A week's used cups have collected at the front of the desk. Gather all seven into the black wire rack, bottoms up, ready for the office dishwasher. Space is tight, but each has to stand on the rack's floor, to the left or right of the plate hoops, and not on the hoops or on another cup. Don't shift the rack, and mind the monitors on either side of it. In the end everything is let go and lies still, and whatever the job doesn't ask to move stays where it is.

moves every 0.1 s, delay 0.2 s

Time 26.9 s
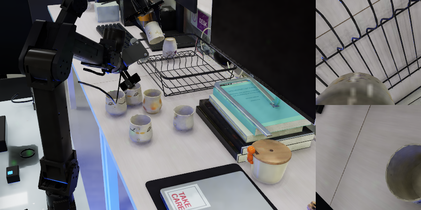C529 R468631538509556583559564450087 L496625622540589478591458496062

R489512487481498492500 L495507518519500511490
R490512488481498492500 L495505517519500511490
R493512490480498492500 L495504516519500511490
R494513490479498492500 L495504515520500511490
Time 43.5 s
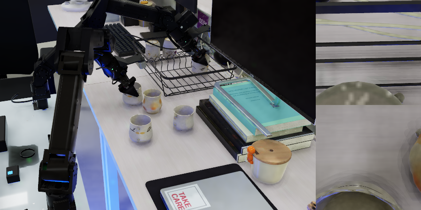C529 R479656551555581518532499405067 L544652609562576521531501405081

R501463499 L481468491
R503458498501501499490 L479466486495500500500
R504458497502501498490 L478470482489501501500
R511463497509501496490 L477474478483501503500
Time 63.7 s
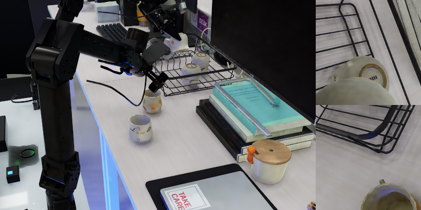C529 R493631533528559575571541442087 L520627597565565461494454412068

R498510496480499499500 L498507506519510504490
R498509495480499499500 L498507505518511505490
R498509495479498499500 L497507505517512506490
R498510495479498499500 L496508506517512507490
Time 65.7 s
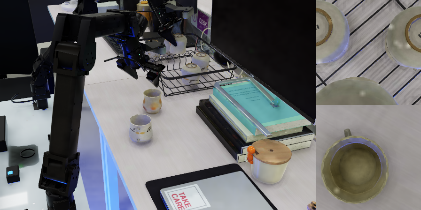C529 R491637531528590532575500434087 L520631604547586481463500407068

R504516506 L505519497
R507525510 L509527497
R509529511 L512527497
R510529512 L512526499501499497490
R511528513 L510526500501499497490
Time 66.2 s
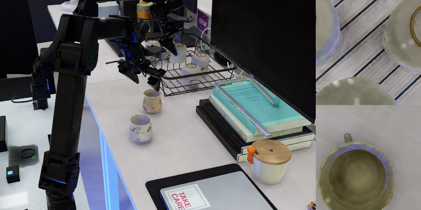C529 R492646534528591531575500434087 L521643602544588480462498407068

R509523511 L508520501501500497490
R507518509 L506516501
R504511506 L505510501
R503507505 L503508501
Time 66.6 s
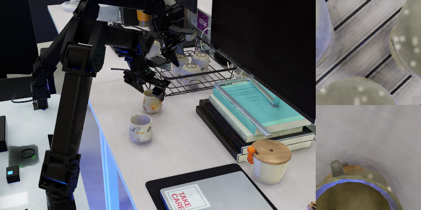C529 R496655537529591531574499433087 L523652602545587481462499407068

R501504504 L501506501
R501503503 L500506500
R501501502501498501460 L499506501500499501514
R500500502501498501460 L498506500500499501510
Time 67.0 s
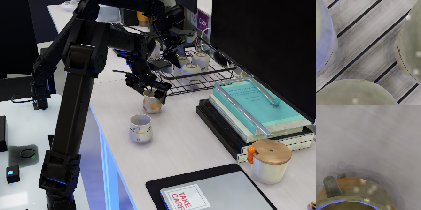C529 R496657538529591531574499433087 L524653602547586481462500407068

R499500502501499501473 L498506500500499501507
R500499502501499500487
R500499502501499500487
R500499502501499500487
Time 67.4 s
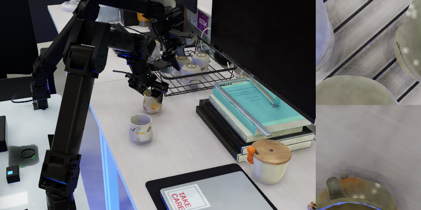C529 R496657538528591531575500434061 L524654602547586481463500407078

R500493501 L500493500
R500486500 L500486500
R500473499 L499473500
R500463498 L497466499
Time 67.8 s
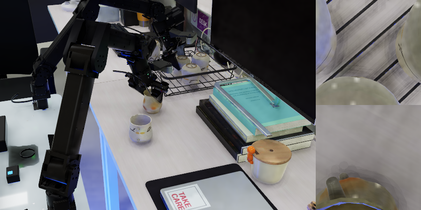C529 R496656539527591532575500434061 L524652602547586482463500407078

R502460497501500500490 L491466491495498503500
R503462496502500501490 L485472483489497506500
R506469494508500503490 L480478473483495508509
R508472493513499504490 L478481468480494508509
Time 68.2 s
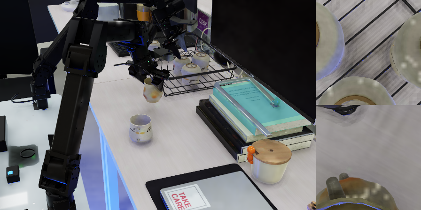C529 R497645539527590533576501434061 L523641601547586481464498407078

R509474496518499504490 L477483465479493508507
R509475499519499504490 L477481465479493507500
R508478501520499504490 L478481465479493507500
R507478502520498505490 L478482466479492508500
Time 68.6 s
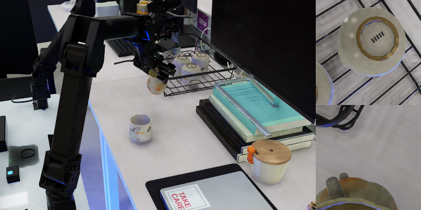C529 R501637536523586546574515435061 L516635591541584465474474407087

R506479502521498505490 L478482466479492508500
R505480502521498505490 L478482466479493507500
R504481502521499504490 L478481466479493507500
R504481503521499504490 L479481466479493507500
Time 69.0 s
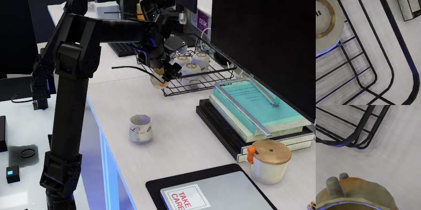C529 R504631535516573566573537442061 L507629578537577448488448415087

R504481503521499505490 L480480467479492506500
R503481504522498505490 L481481468479492506500
R502482503522498505490 L485482471479493506500
R501482503522499504490 L488484474479493507500
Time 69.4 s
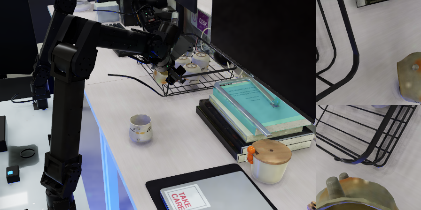C529 R506628535511557581570554452061 L499623566536566434502429430087

R501482503522499504490 L491487478478493507500
R501481503522498504490 L493487480478492506500
R500481502522498504490 L496488482479493506500
R500483502522498504490 L498488484479493506500
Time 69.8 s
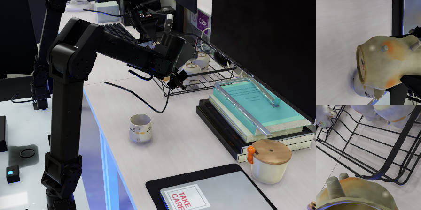C529 R507626535509537592565568466061 L496620558538552423516415451087

R500485501521498504490 L500490487479493506500
R500487501521498504490 L501491489479493506500
R500486500521499504490 L502491490479493506500
R501485500521499504490 L502491491479493506500
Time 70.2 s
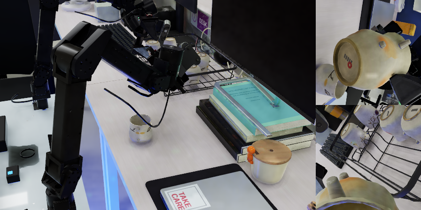C529 R508623535507518598561577482061 L495618554542538418527408471087

R501485499521499504490 L503491492479494506500
R501485498521499504490 L504491493479494506500
R500486497518499504490 L504491493482495504500
R500486497516499503490 L504490493485496503500
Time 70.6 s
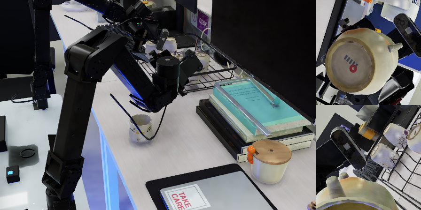C529 R509621536506492599554584504061 L496618550549519415539408501087

R500489497510499501490 L502491496492498501500
R500492498505500500490 L501494499497499500500
R500493499503501499490 L501498501
R500494499
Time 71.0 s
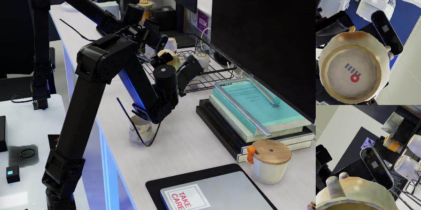C529 R509619535505481598551585514061 L497616549552510415541410514087

R501494499
R501495499
R501496499
R500497499
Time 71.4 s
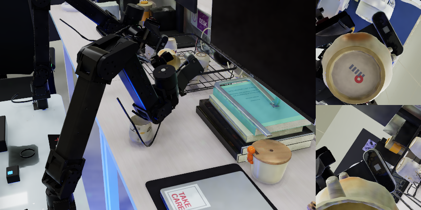C529 R509618535505479598552584515061 L497616549552510415542410514087

hold
hold
hold
hold
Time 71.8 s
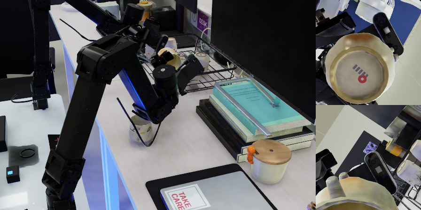C529 R509618535506479598552584515061 L497616549552510415541410514087

R500500500 L506500493
L513501486
L519504480
L522506478
L521505479
L519504480
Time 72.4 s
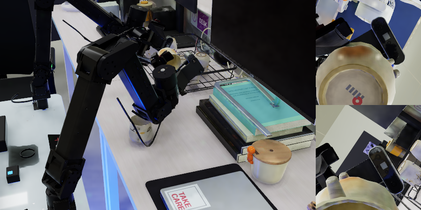C529 R509618535506479597552584515061 L503617542551510415541410514087

L513504487
L509503492
L504501497499500500460
L502501500499500500460
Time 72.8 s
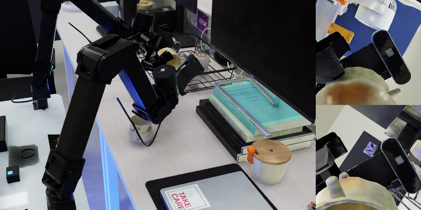C529 R509618535506479597552584515061 L508619536551511415541410514087

L501501500499500500472
L501501500500500500483
L500501500500500500483
L500501500500500500483
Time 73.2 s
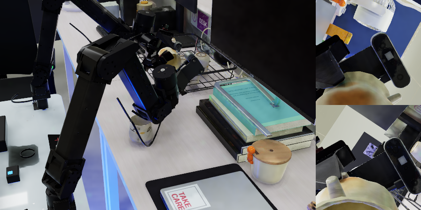C529 R509617535507478597553584515061 L508618536552510415541410514065

R499501500499499501529
R499502500499499501529
R500501500500500500520
R501502500
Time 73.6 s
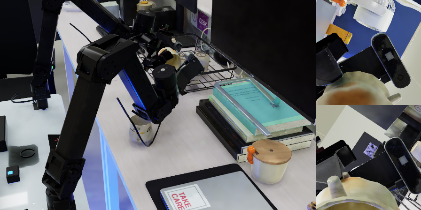C529 R509617535506478597552584516084 L509619536552510415541410514065

hold
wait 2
R502501494497500500500 L498500506502501500490
R504502487495500499500 L496500513504501501490
R500505476489500497500 L494503524511503501490
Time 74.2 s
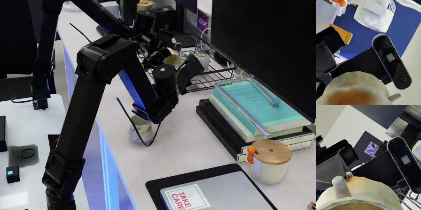C529 R509618535506479598552584515087 L508619537552510415541410514065

R494508469484500495500 L493503531518505501490
R485513469480500494500 L494508531521506502490
R480518471479499494500 L494513527521506503490
R476521473479499494500 L495518523521506504490
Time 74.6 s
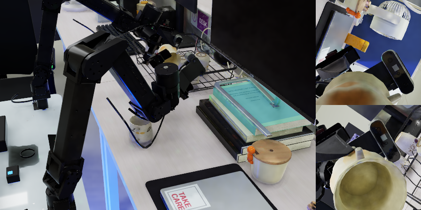C529 R508618524507494600556583500087 L509619548550526417541409496065

R475521473479499494500 L495516521521506504490
R476521472479499494500 L495511518520506503490
R477522471479500494500 L495509517520506503490
R477523471479500495500 L495508514520506503490
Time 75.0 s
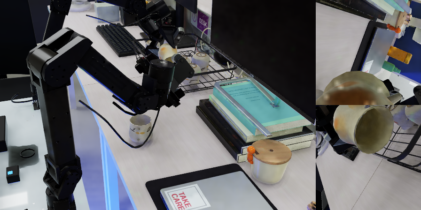C529 R500623515507515599562577484087 L509624556545547424543414472065

R477522471478500495500 L495508513519506504490
R479520473478500495500 L496507511519505504490
R480519475479500495500 L495506509520505504490
R483515479479500495500 L495505507520505504490
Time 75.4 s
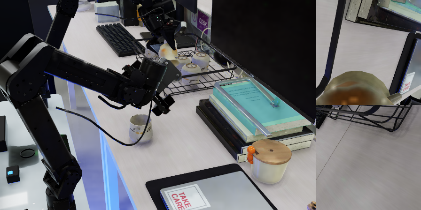C529 R491630503510542590568563463087 L510626563539569439542428446065

R486512482479500495500 L495505507520505504490
R488511485479500495500 L495505507520505504490
R490510486479500495500 L495504506520505504490
R492508487480501495500 L495504505520504504490
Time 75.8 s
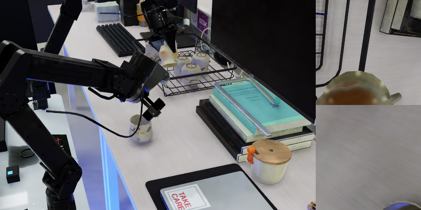C529 R486634496514562577572547449087 L510628566534584457540446426065

R493507488480501495500 L495504505520504505490
R494507489479501495500 L495504506520504505490
R495507490479501495500 L494504507520504505490
R495507490479501495500 L494504508521504504490
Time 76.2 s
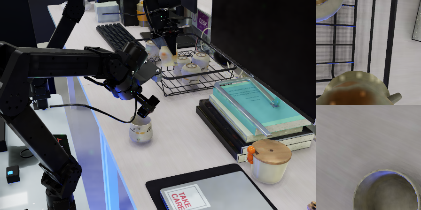C529 R484635493520578560574528439087 L510629568530593479537468413065

R496506489479501495500 L495503508522504504490
R496505489482501496500 L496502508519504504490
R496505489485501497500 L495502508515503504490
R497504492491501499500 L494502506509501503490
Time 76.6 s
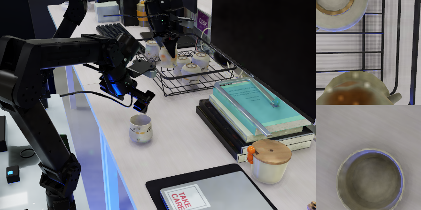C529 R482637491526588540576507436087 L510630570527596501532492406065

R499502495495501500500 L495501505505500502490
R499501497 L496500503
R499501498 L496499502
R499501498 L496499502
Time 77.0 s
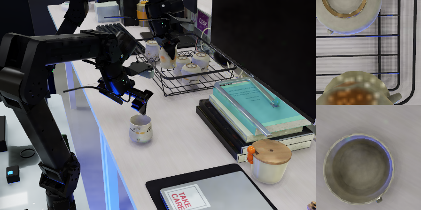C529 R482637489528590534576501435087 L510630571526596507531499405065

R499501498 L496499502
L497498501
L497498501
L498498500
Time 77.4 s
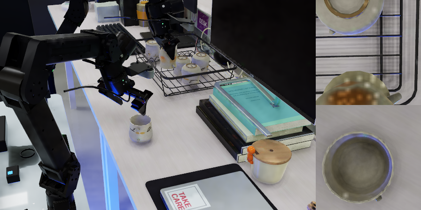C529 R481638489528590533576501435087 L510631571525596508531500405065

L499498500
hold
hold
hold
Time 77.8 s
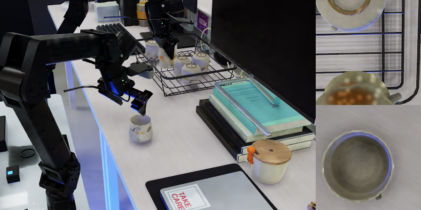C529 R481638489527591532576500435087 L509630572525597508531500405065

hold
R503508503 L504509501
R506515506 L508518502
R510524510 L512529503
R512528513 L514537503
R512530514 L512540503
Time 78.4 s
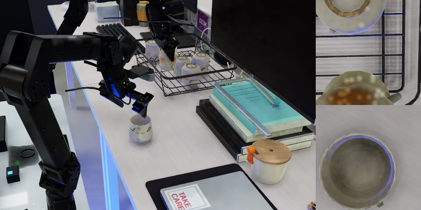C529 R483643490527591531575500434087 L510634572525596508531500405065

R511528514 L510539503
R508522512 L508531502
R506517510 L507525502
R504511507 L505518501
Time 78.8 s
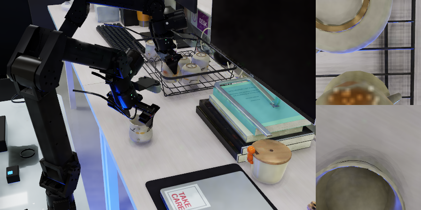C529 R487653494528591531575500434087 L513648572524597509531501405065

R503508505 L503514501
R501505503 L502510501
R500504502 L501508501
R499503501501499500460 L501507501499500501514
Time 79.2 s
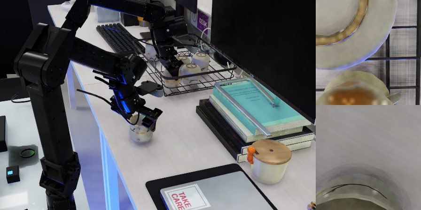C529 R488656496528591532575500434087 L514651572525596509531500405065

R499502501501499500460 L501506501499500501510
R499501500501499500472 L501505501499500501507
R500501500501499500481 L500506500
R500501500501499500481 L499507499
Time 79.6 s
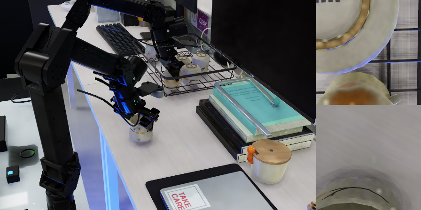C529 R488657496528591532575500434067 L514651573526596509531500405074

R499500501500499500481 L499505499
R499494500 L496498498
R499487499 L492491497
R500473500 L485480495
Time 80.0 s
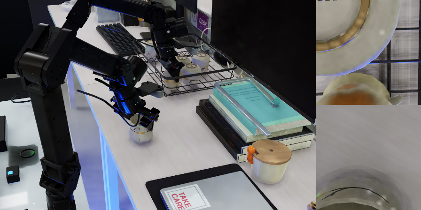C529 R488657496528590532575500434067 L514653572525597508531500405074

R501462501 L481469493
R503460506502500500490 L481464490495499500500
R504463510502500501490 L482464488490497500500
R508470520509501503490 L484465487485495500506
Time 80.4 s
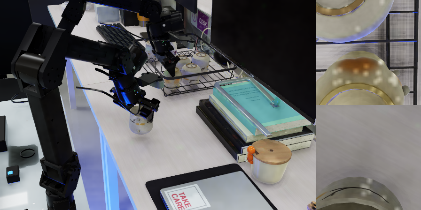C529 R489648497528590532575500434067 L509645571525597507530499405074

R512477527515501505490 L485465489482494500506
R514480532520501506490 L487469489481494501510
R515478536523501505490 L488472488480495501507
R515476538524501505490 L489476487480495501506
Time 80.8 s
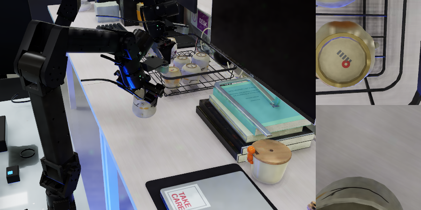C529 R492638505524586545575513435067 L505631567526596489536480409082

R516475539524501505490 L490477488480495500500
R516475539524501505490 L492479489481495500500
R515474538524501505490 L493480489481495500500
R513474535524501505490 L493483489480495500500
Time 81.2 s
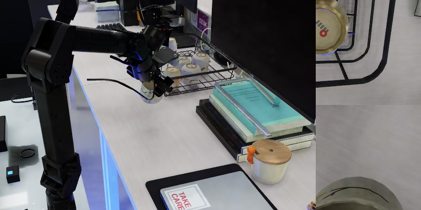C529 R498632517519573565571535439067 L502624564527591468542459419087

R512475532525500505490 L494484490480495500500
R511477527525500505490 L495486490480494500500
R509480523524500505490 L496487490480495499500
R507481520524501505490 L497488490479495499500
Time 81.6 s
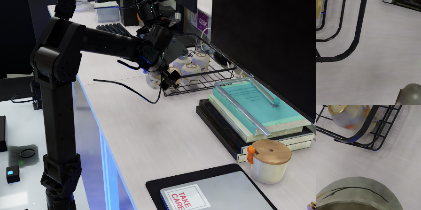C529 R502626528516555582567556451066 L500619561529582450548442434087

R506480518525501505490 L498488491479495498500
R505481515525500505490 L498489492480495498500
R505481513525500504490 L498489492480495498500
R504481511525500504490 L499490492480495499500
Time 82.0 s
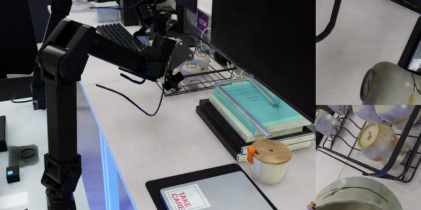C529 R505624534514533593560572465066 L499617559534567434552428453087

R504481510525501504490 L499490492479495499500
R503481508525501504490 L499490493479495498500
R503481506525501504490 L498489493479495498500
R502481505525501504490 L499489493479495498500
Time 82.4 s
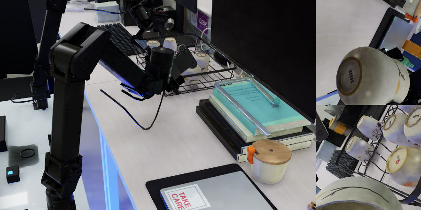C529 R507623537515508598553583485066 L498616557539550423555420475087

R502481505525501504490 L499488493479496498500
R502481504522501503490 L499489494482497498500
R503482503520502502490 L498489494485497498500
R502483502513501500490 L499490496491499498500
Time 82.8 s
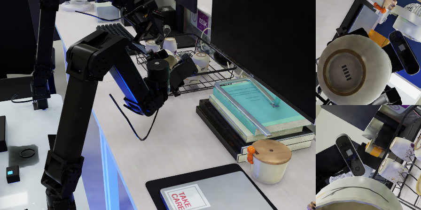C529 R507621540516485598547588506066 L497615555545532417555417498087

R501485500508501499490 L500491498495500498500
R501487499505501498490 L499494498
R501489499504501499490 L498495498
R501491499503501499490 L498495498
